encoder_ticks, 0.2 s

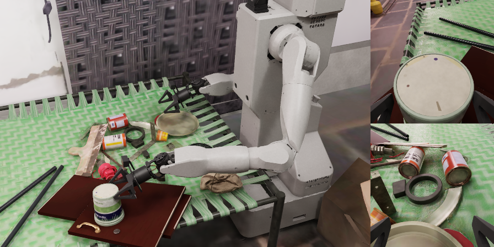R joints 32 -4 -3 127 -4 -27 0, 437 -252 128, 93 -1 -38, -1 -100 2, 89. L joints 29 37 -32 -79 44 19 -17, 811 323 182, 94 2 -33, -2 -99 -11, 89. Camera 980 1557 1314, -28 -77 -56, -94 34 0
2411,2007,2013,3488,2008,1745,2051,89,2373,2468,1680,1153,2547,2267,1850,89

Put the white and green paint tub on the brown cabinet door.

2411,2007,2013,3488,2008,1745,2051,89,2336,2503,1701,1062,2571,2308,1830,49
